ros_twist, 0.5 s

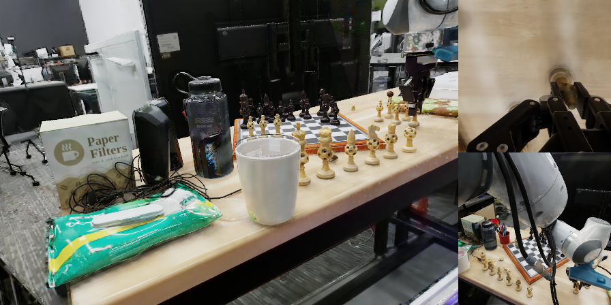R 397 -306 48, 0 0 -100, -1 100 0, 21. Camera -72 584 266, 83 -46 -33, -51 -85 -9

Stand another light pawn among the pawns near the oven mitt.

twist: {linear: {x: -0.001, y: 0.000, z: -0.003}, angular: {x: 0.01, y: 0.00, z: -0.01}}
gripper: {position: 0.035}
